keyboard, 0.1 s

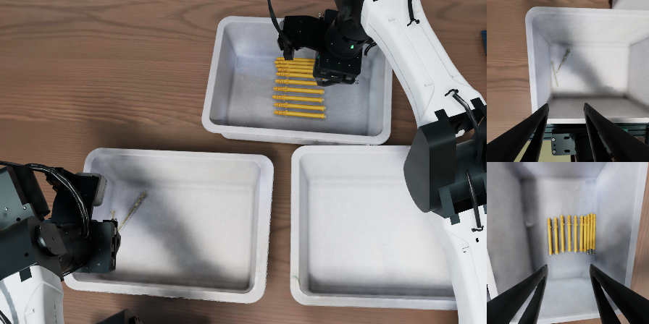R 66 759 483, -25 96 12, 15 -9 99, 58. L -279 719 181, 4 95 32, 100 -1 -8, 49. Camera 873, -9 92 38, 100 10 0

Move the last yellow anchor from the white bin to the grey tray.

R> f1 x1
